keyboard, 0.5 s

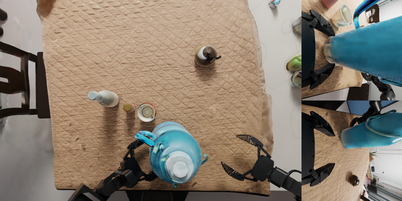R 259 771 -148, -74 51 43, 50 0 86, 105. L 2 817 -168, 75 49 44, 50 0 -86, 105. Camera 855, -3 100 4, 100 3 0

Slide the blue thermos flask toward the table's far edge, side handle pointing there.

R> a1 f18 w14 i1 q4 j2 L> d43 r9 w26 e8
